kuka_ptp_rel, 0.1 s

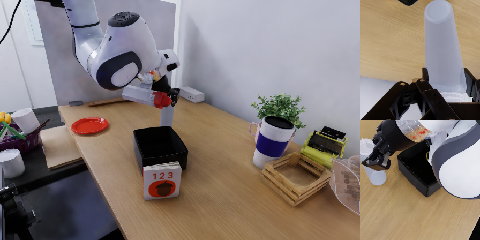R joints 5 40 18 -120 16 200 -26, 677 236 132, 60 25 -76, -39 92 0, 48. Camera 275 -263 374, 62 65 -44, 75 -66 9

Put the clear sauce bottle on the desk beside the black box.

GRIP(7.9)
